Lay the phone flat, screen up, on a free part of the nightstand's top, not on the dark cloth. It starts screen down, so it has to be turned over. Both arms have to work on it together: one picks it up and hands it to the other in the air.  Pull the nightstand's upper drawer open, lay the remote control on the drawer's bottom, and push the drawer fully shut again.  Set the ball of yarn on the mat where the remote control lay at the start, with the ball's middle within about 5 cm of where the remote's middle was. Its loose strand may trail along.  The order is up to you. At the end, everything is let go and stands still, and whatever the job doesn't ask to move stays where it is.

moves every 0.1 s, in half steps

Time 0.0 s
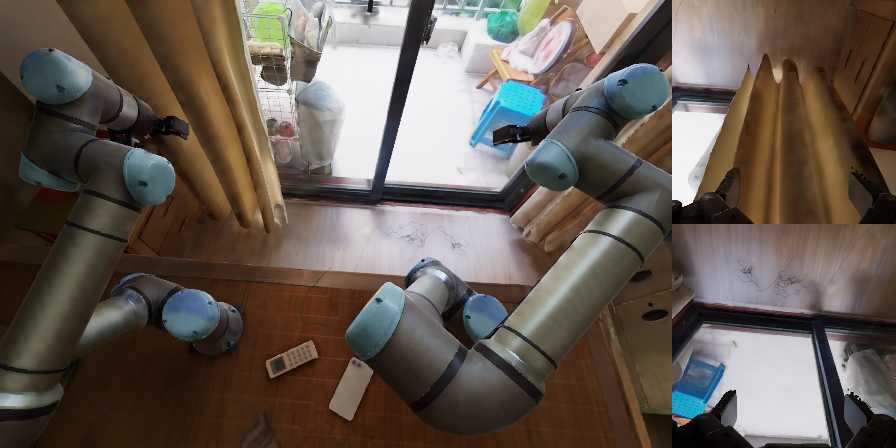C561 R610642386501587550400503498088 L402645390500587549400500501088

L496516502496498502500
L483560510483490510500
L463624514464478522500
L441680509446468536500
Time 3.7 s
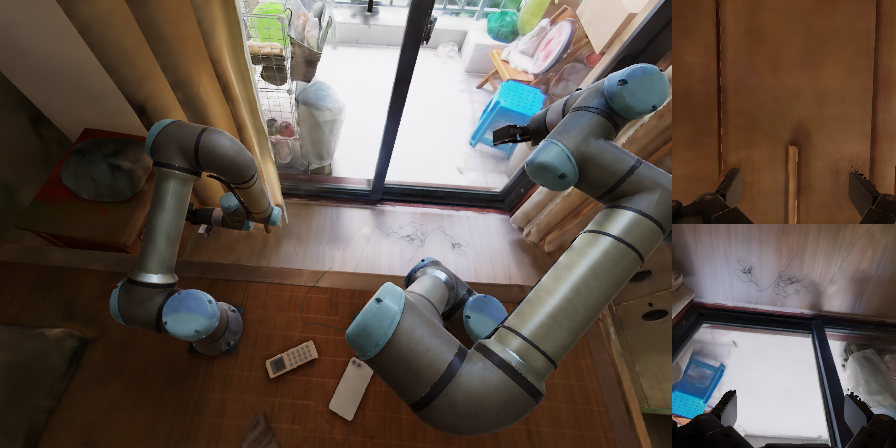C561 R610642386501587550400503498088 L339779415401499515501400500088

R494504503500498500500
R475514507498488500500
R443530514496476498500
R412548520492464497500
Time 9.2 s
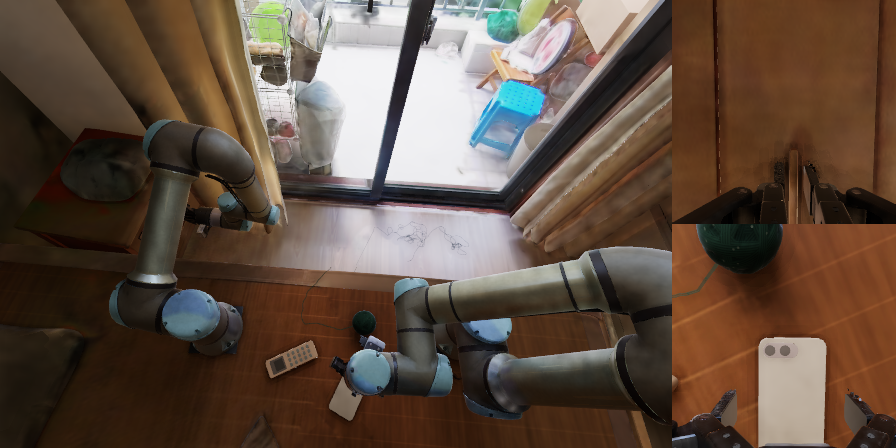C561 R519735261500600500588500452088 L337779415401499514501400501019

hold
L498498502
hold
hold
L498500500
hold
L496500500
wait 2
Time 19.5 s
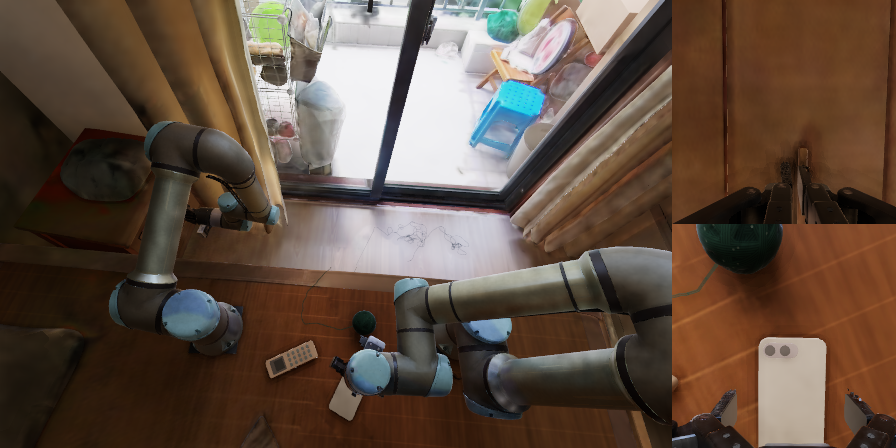C561 R519735261500600500588500452088 L337781415401499514501400500009

L494500503
L492500505
L494500503
L492500503
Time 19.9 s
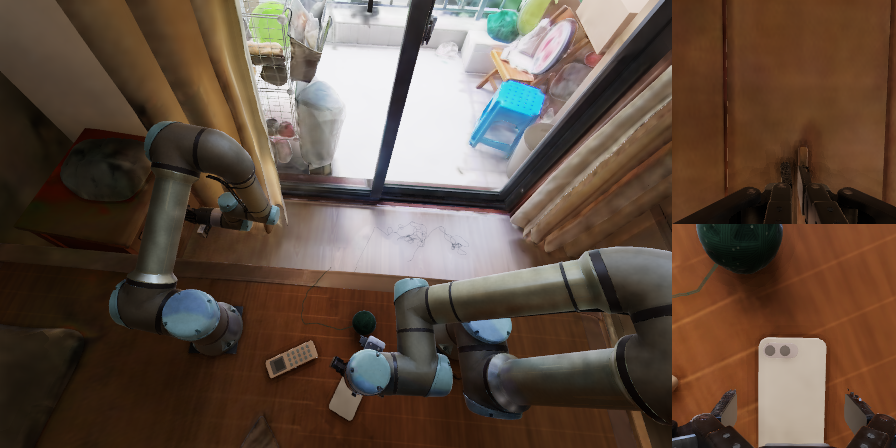C561 R519735261500600500588500452088 L337781416401499514501400500009

L494500501
L492500503
L494500503
L492500503
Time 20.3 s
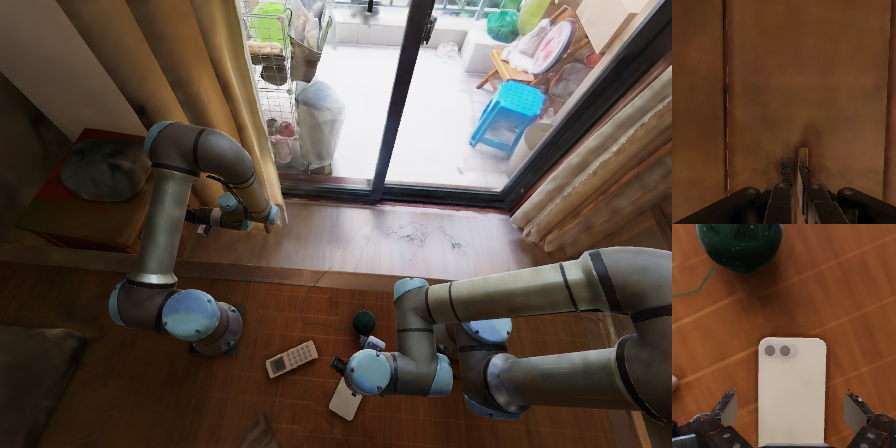C561 R519735261500600500588500452088 L337781415401499514501400500009

L494500503
L492500505
L494500503
L492500505
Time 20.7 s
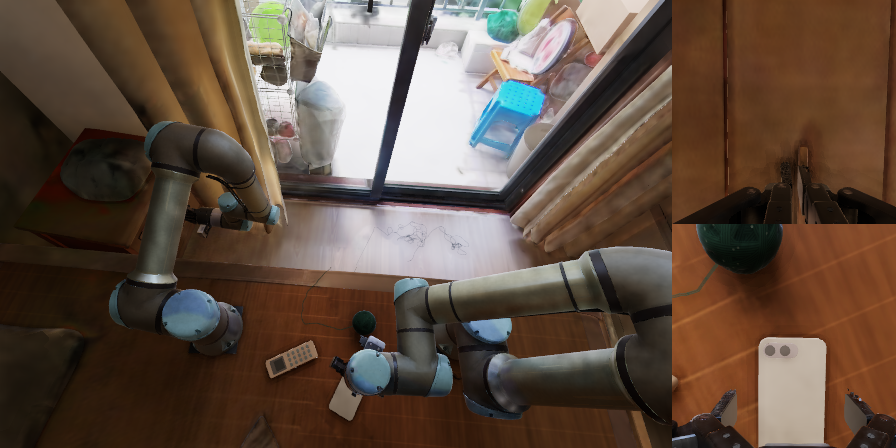C561 R519735261500600500588500452088 L337781416401499514501400500009

L494500501
L492500503
L494500501
L492500503
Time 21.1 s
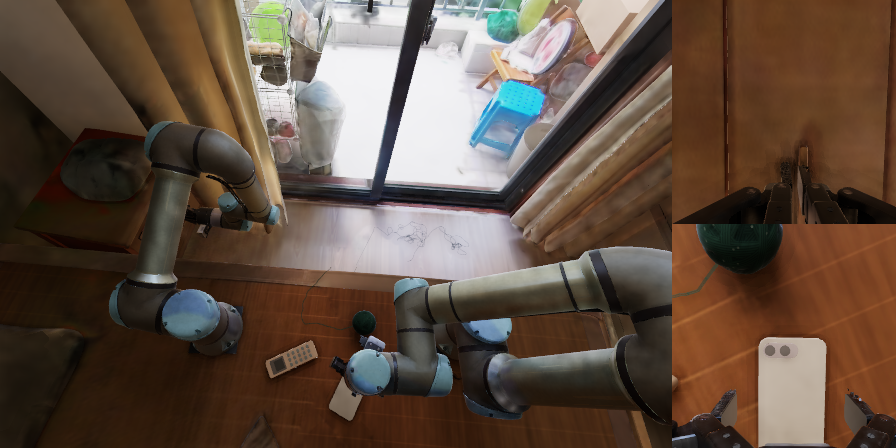C561 R519735261500600500588500452088 L337781416401499514501400500009

L494500501
L492500503
L494500501
L492500503
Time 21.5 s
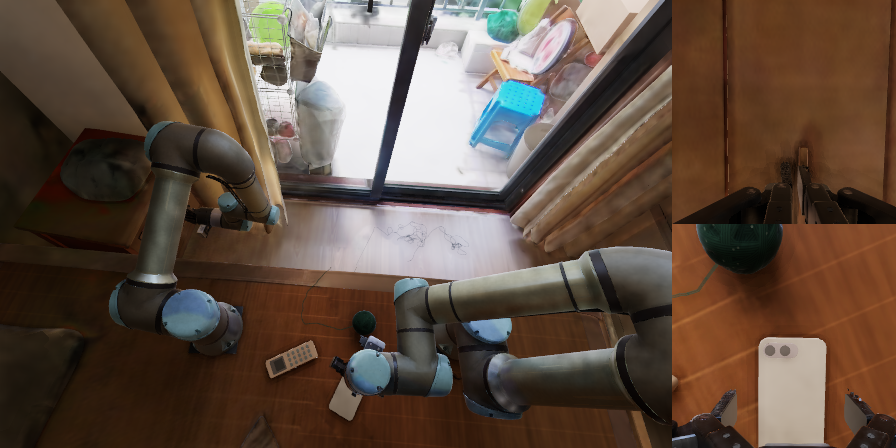C561 R519735261500600500588500452088 L337781416401499514501400500009

L494500501
L492500503
L494500501
L490500503
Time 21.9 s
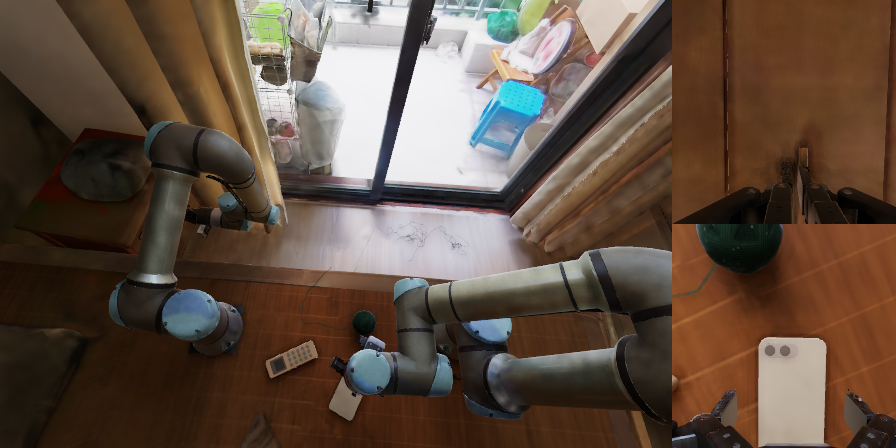C561 R519735261500600500588500452088 L337781416401499514501400500008

L496500502
L490500503
L492500503
L496500500500500500510
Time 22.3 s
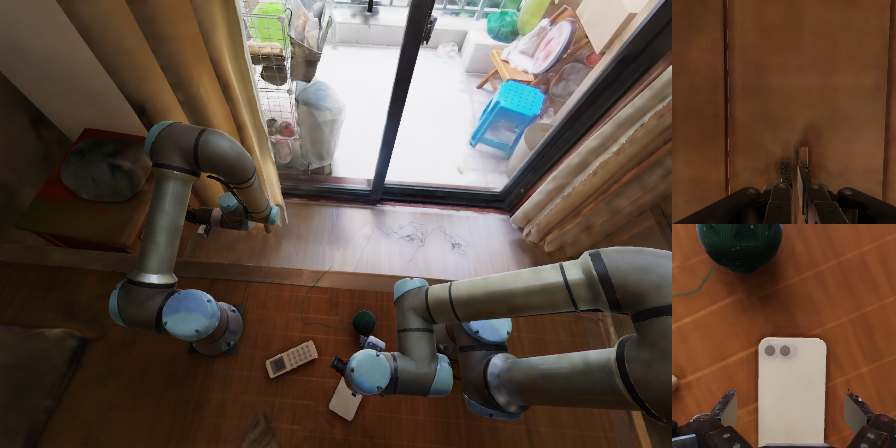C561 R519735261500600500588500452088 L337781416401499514501400500009

L496500502500500500510
L500500500500500500509
L500500500
L504500498
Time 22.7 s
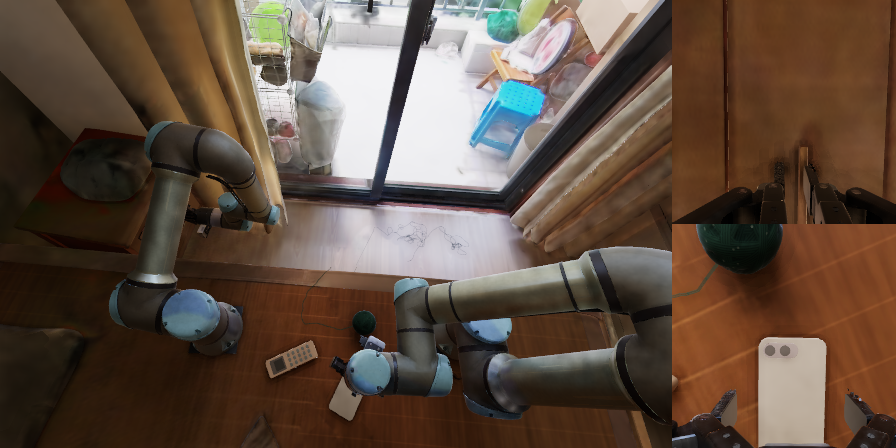C561 R519735261500600500588500452088 L337781416401499514501400500019

hold
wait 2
L502500500
L504500500
L506500499
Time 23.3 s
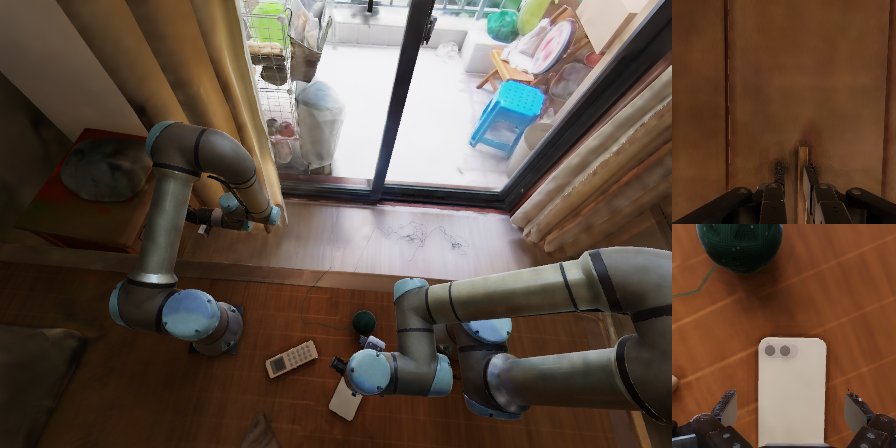C561 R519735261500600500588500452088 L338781415401499514501400500019

L506500499
L504496498
L502490496
L500488498
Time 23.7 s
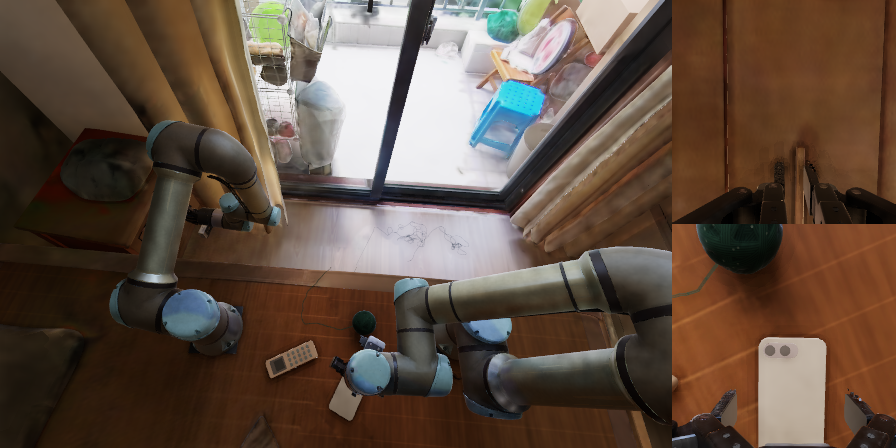C561 R519735261500600500588500452088 L338780415401499514501400500019

L500488500
L500492500
L500496500
hold
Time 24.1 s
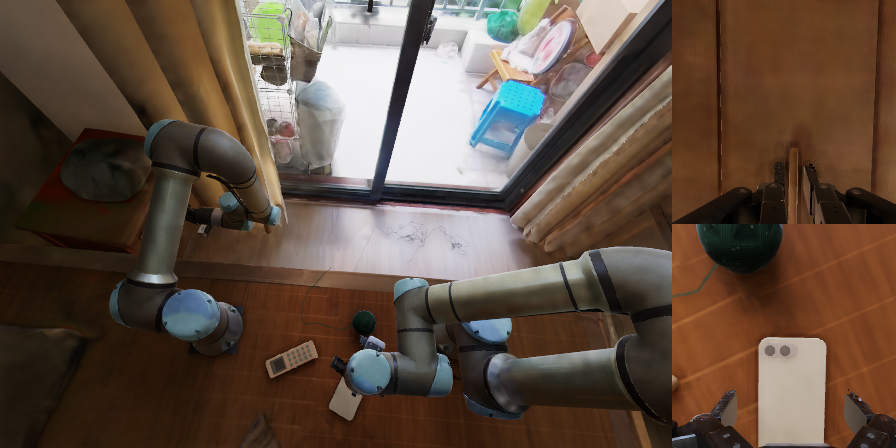C561 R519735261500600500588500452088 L338779415401499514501400500019

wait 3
L498500500
L496500500
L494500501
L494500501
L494500501
L494500501
